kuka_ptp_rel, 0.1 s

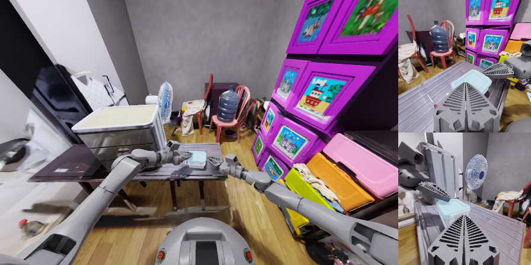R joints -43 -47 -44 -89 39 14 17, 561 -31 69, 64 74 -22, 75 -66 -1, 0. L joints 52 35 9 -113 -17 39 -36, 567 84 100, 57 -64 -52, -75 -66 0, 0. Base. Camera 47 27 658, 81 0 -58, 0 -100 -1

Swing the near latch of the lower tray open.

R: PTP_REL {A1 0.27, A2 0.39, A3 -0.19, A4 0.26, A5 -0.29, A6 -0.18, A7 -0.21}
L: PTP_REL {A1 -0.05, A2 -0.03, A3 0.07, A4 -0.02, A5 0.01, A6 0.05, A7 0.08}
